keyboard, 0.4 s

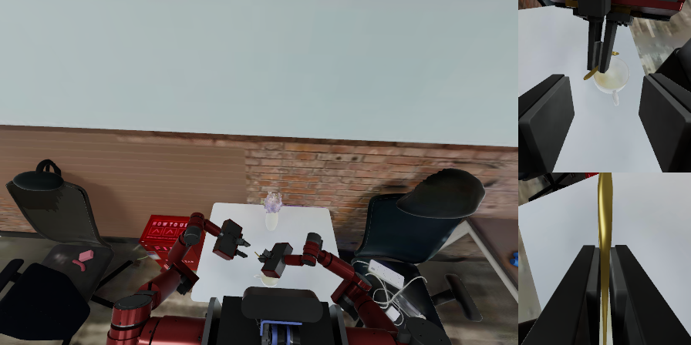R 28 1011 389, -64 71 30, 48 7 87, 5. L -52 933 399, 69 71 -16, -22 0 -98, 41. Camera 1213, 1 72 69, 100 -1 0

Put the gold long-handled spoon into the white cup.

R> a3 f23 s1 i1 q1 x5 L> x1
